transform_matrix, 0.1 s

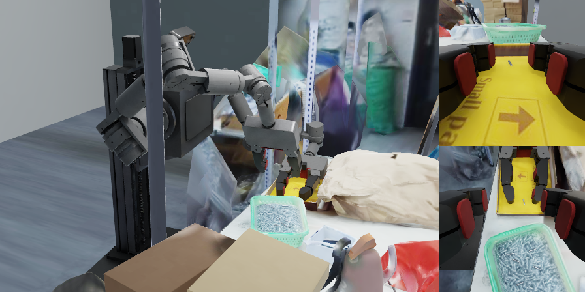R 478 19 152, 1 61 -79, 100 -2 0, 106. L 514 79 28, -1 -99 -13, -100 2 -6, 72. Base. Head 0 30. Camera 894 -1705 884, -33 88 -34, 94 35 0
right matrix: 0.016 1.000 0.006 0.478 0.793 -0.016 0.609 0.019 0.609 -0.005 -0.793 0.152; gripper: 0.106
left matrix: -0.059 -0.998 -0.015 0.514 -0.131 0.022 -0.991 0.079 0.990 -0.056 -0.132 0.028; gripper: 0.072
base: 0.000 0.000 0.000
head: 0.000 0.524

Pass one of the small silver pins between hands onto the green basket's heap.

right matrix: 0.016 1.000 0.006 0.478 0.794 -0.016 0.608 0.019 0.608 -0.005 -0.794 0.152
left matrix: -0.060 -0.998 -0.013 0.515 -0.134 0.021 -0.991 0.079 0.989 -0.058 -0.135 0.029; gripper: 0.066
